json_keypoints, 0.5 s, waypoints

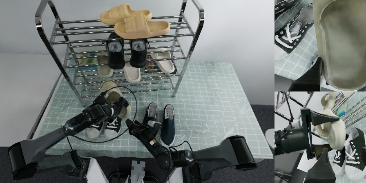R 167 28 251, 74 65 -18, 27 -53 -80, 61. L 236 92 246, 53 -31 -79, 49 -65 58, 85. Camera -113 10 907, 57 1 -82, 5 -100 3
{"right": {"points": [77.3, -49.1, 272.0, 155.6, 49.9, 283.3, 177.5, 6.7, 218.0]}, "left": {"points": [172.8, 129.0, 340.8, 261.7, 57.8, 276.1, 210.2, 126.1, 215.3]}}

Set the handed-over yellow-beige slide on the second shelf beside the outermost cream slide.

{"right": {"points": [116.6, -22.4, 260.2, 190.3, 78.8, 278.4, 218.1, 38.0, 215.0]}, "left": {"points": [169.0, 126.9, 342.7, 252.8, 56.6, 274.4, 210.1, 121.0, 220.6]}}
